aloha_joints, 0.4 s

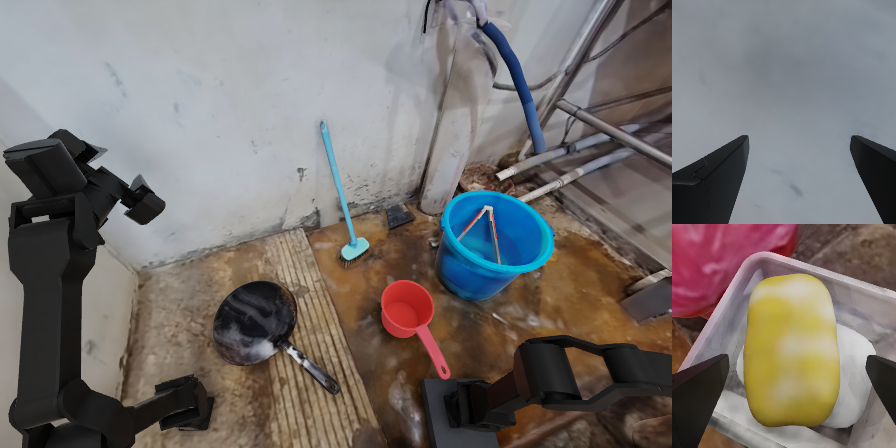R joints -100 85 85 -50 3 11, -79 -697 250, -17 -63 -76, -93 36 -9, 86. L joints 15 70 93 -36 0 -119, 351 403 455, 94 25 -23, 6 52 85, 63. Camera -95 -11 796, 65 -1 -76, -1 -100 0
[0.258, 1.217, 1.619, -0.634, -0.001, -2.081, 0.74, -1.749, 1.479, 1.492, -0.877, 0.061, 0.199, 1.00]

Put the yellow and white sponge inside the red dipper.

[0.258, 1.217, 1.619, -0.634, -0.001, -2.081, 0.75, -1.750, 1.473, 1.464, -0.853, 0.060, 0.199, 0.57]
